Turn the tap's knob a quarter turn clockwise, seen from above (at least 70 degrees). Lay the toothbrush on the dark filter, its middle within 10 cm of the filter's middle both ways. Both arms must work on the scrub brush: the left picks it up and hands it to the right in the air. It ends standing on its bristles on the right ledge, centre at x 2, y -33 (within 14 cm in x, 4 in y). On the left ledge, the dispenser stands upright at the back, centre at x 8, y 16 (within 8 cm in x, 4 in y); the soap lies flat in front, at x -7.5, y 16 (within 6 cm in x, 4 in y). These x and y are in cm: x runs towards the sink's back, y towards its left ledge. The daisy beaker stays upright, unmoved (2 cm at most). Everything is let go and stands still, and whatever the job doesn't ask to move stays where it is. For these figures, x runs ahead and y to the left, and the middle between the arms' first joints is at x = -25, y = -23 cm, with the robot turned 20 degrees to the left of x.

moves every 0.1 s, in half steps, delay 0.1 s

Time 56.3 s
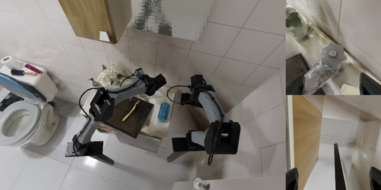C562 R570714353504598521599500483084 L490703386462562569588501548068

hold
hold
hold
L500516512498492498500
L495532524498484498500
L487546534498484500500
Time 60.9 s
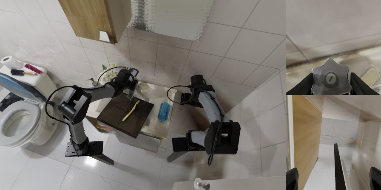C562 R570714353504598521599500483084 L486713396544564563582500443044

L514516501503556496490
L514516501501548496490
L512516500501534496490
L512516500501522496490
L512516502501514496520
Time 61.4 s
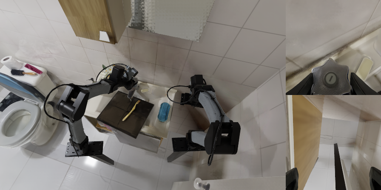C562 R570714353504598521599500483084 L486713396558563551567500425044

L512516502501510496520
L512516502500508498518
L511496504503508494500
L513474507508508491500
L511470506508506491500
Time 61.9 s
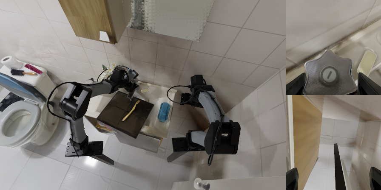C562 R570714353504598521599500483084 L486719395558566548565498424063

L511474506507504493500
L509478506505502495500
L505480505
L504484503
L502488502
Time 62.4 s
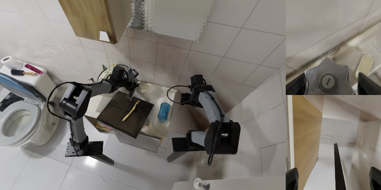C562 R570714353504598521599500483084 L487717396561563548563498423063

L500492500
L500492500
L500492500
L500492500
L500494500
hold
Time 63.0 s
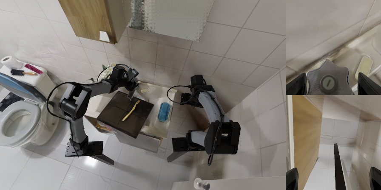C562 R570714353504598521599500483084 L487715396561563549563499423063

hold
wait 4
L496478489
L492456480
L502446470500482500500
L513454464500466498500
